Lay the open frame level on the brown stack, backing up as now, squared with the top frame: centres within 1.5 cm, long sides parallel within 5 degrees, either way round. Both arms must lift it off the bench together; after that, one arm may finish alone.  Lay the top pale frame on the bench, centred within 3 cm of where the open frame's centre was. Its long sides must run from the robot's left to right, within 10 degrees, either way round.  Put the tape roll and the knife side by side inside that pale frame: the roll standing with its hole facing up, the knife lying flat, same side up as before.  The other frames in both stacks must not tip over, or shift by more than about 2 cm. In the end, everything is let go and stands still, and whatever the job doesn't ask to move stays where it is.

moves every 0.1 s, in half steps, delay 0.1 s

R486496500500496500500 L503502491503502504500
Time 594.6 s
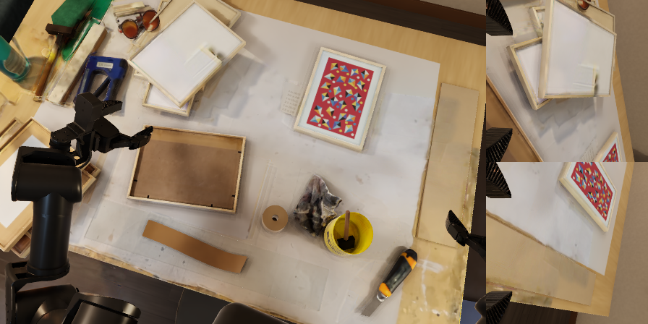C572 R639719292491560579599500511106e591703184 L432720355551559563578500437105e399697236

R470492503502492500500 L504502485507502507500
R432484505504484501492 L506506475510502513495
R402478507505478503492 L509508466512504514495
R380472509505472503486 L515510451520508521490
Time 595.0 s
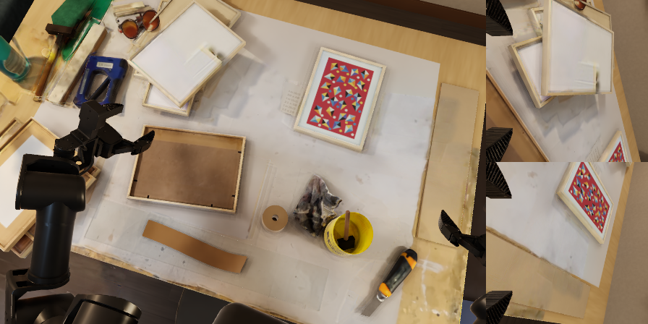C572 R633717292487559580599500517105e590704184 L432720353548559565577507436105e399697232

R372468508507470503489 L515514441522508527492
R366466509507470503486 L521518430523510529489
R366468509505470503490 L523518428525510528492
R366468509507468503486 L524522423525512528489
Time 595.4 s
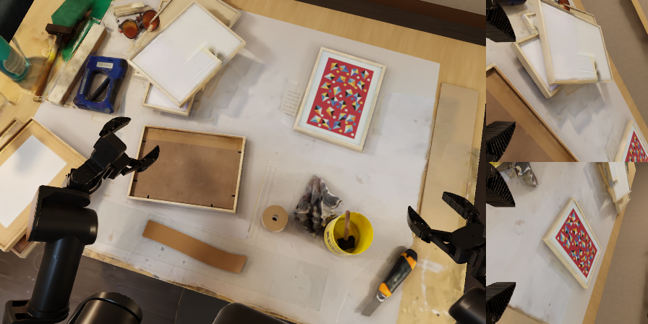C572 R605709294467555577592501538088e587705182 L436722342541555573568535436093e399696212

R368468509507470503490 L524522423523512529492
R365472507505468503486 L523522426523510531489
R361476506505466503490 L525522425523510529492
R363486504504468501486 L526524423523512529488
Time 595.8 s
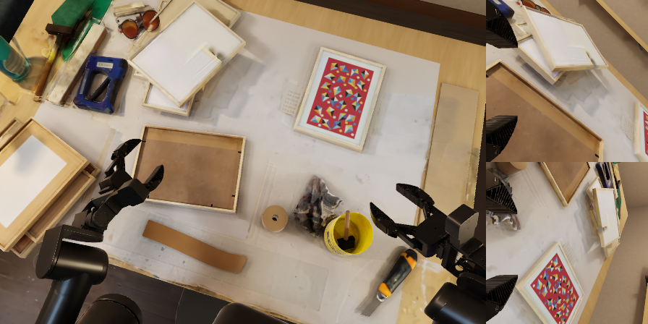C572 R578704296450551570582501558073e586706184 L439724328534548581553562441081e399689193

R363492502504468501490 L524522423523510529492
R360502500502466502486 L524522423523510529488
R360510498502466500490 L527520425523512529492
R364520495502466498487 L525522425523510529488
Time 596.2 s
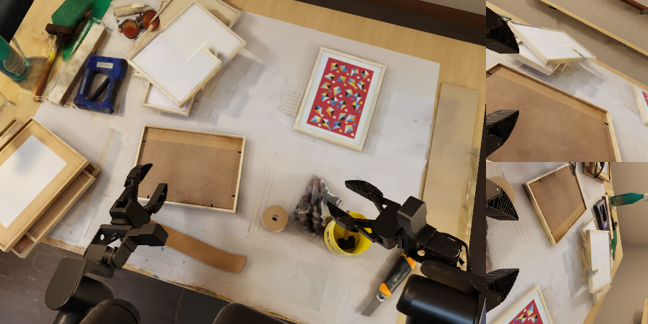C572 R551703296435549558567500575058e584707188 L444726314531538587532582453069e400679180

R365528493500466498491 L523524426523510529492
R369540490497466496488 L523524428521510527489
R369544488497468496492 L521522430521510527492
R371548488497468494488 L517518443517508520492e498474486
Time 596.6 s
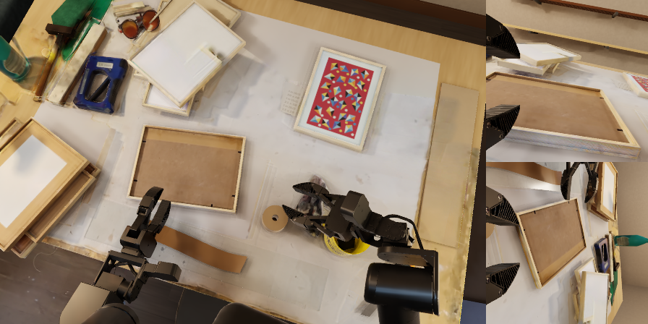C572 R524709295425551541548499588045e583708195 L448729301530527591510594469057e401671173

R371548488497466494492 L513518453512504514495e491480495
R375554493497468494490 L511512468508504513495
R378560497497470492494 L510510474506504509500
R391566503496476488500 L504504487505502503500
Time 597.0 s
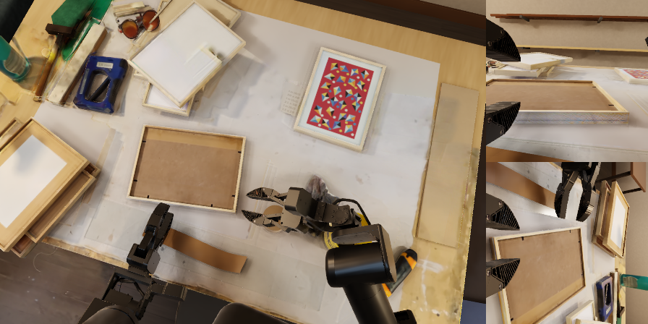C572 R499720293420555523527500596034e578708205 L451731293531522593498597478050e401668171

R404566509498480486500e476488569 L501504494
R435550508498486490500e488486554
R462532506499490494500 Le489496508
R485516504 Le489496508
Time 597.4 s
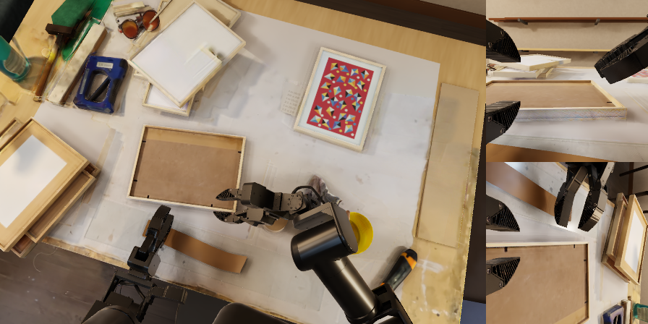C572 R483731294422561512515500599032e574707216 L451731292531521593497598479049e401667170

R494506501
hold
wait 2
R502514500
R504530499
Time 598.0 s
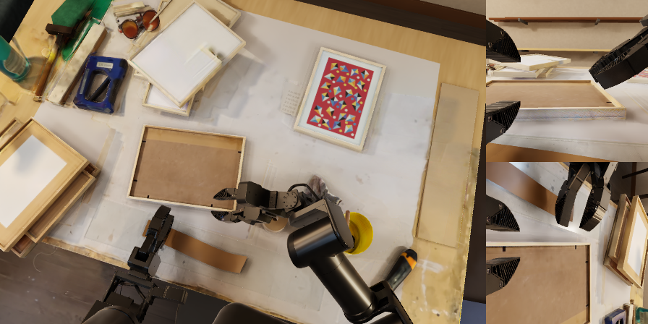C572 R482733295422561511514499599032e573706217 L451731292531521593497598479049e400667171

R508546497
R510554496e515498494
R508544497e518496499
R508534499
